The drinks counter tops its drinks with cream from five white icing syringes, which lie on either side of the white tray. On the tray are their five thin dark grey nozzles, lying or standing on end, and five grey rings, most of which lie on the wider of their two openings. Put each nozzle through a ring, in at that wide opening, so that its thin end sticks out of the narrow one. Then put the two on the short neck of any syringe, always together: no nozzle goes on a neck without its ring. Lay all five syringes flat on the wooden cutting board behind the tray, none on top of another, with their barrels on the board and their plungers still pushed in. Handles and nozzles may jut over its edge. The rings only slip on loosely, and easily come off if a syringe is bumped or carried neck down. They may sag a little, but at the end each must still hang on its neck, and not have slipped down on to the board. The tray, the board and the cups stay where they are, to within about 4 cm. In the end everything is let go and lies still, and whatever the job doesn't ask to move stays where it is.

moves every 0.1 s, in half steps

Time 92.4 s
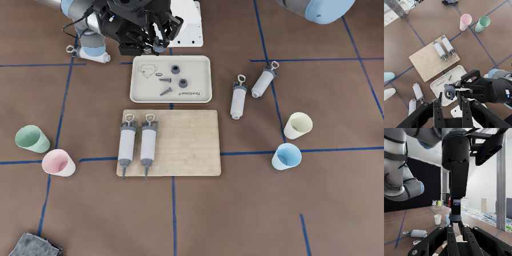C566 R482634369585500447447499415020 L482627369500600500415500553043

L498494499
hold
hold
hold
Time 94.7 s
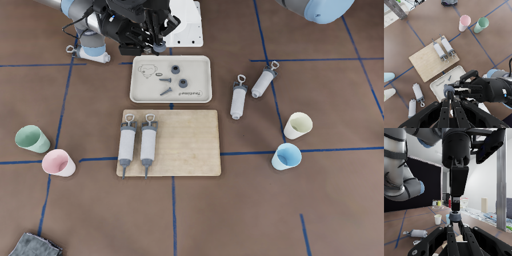C566 R482634369585500447447499415025 L482626369500600500415500553006

R500500500500500500506 L503490499
L500480500
L500456500
L498434499
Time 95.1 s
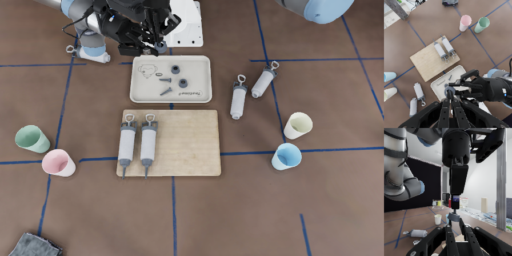C566 R482634369585500447447499415025 L482624369501600500415501553006

L500418500
L500408500
R492504505 L500402504
R485510510 L499398509
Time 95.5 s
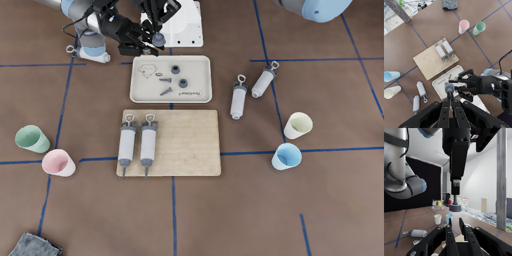C566 R482635369585500447447499415025 L482614369501600500415501553006

R461524526501500503500 L500414516
R440536538501500505500 L500432523
R413552555509500524500 L502454520
R391562570516500543500 L501472514
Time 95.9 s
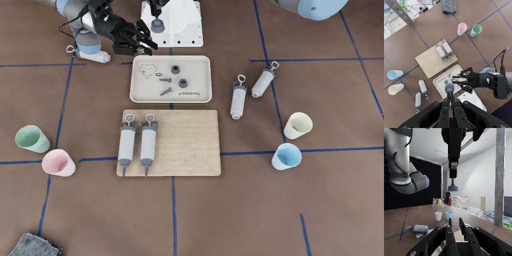C566 R476639373585504447447498415025 L482605371501600500415501553006

R370576585526498569500 L501484510
R351584597535496589500 L499492506
R339590606542492605500 L498496503
R327594613546490614500 L498496503
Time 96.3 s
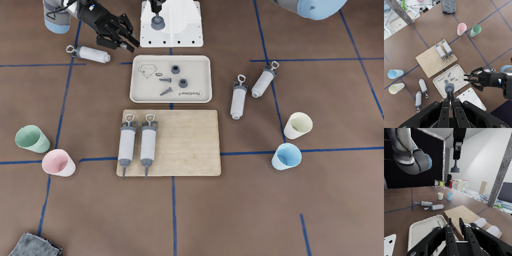C566 R459649384578539451450492414025 L482604372501600500415501553006

R321594616549488616500
R315594618551486617500
R311594620554484616500
R310592619556482617500
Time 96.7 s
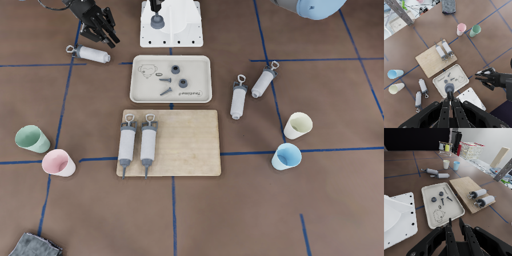C566 R439662398551580469461489408025 L482603372501600500415501553006

R321586612555482607500
R331580604553482599500
R363580585545486581500
R394580567536488561500
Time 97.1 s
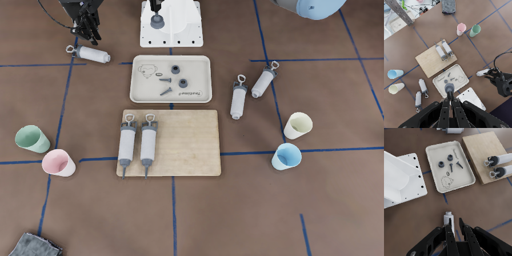C566 R419673411514599491472495404025 L482603372501600500415501553006

R429572544525492540500
R456564527515496525500
R476546513508498514500
R487528506505500508500
